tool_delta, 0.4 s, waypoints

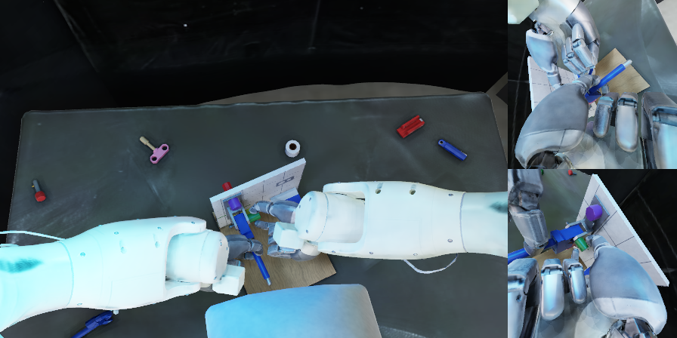R 4 877 206, -88 40 27, -25 -86 45, 29, tips -43 -77 198, -38 -111 197, -20 -77 98, -1 -80 91, 17 -86 81. L 7 876 137, 86 51 9, -46 84 -29, 10, tips -40 89 191, -41 106 191, -20 75 101, 1 78 94, 18 84 83. Camera 1037, 0 94 33, 100 0 0

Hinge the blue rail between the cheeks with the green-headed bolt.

R500500500500500500502t500500500i500500500m500500500r500500500 L501504502499498506490t500500500i500500500r500500500
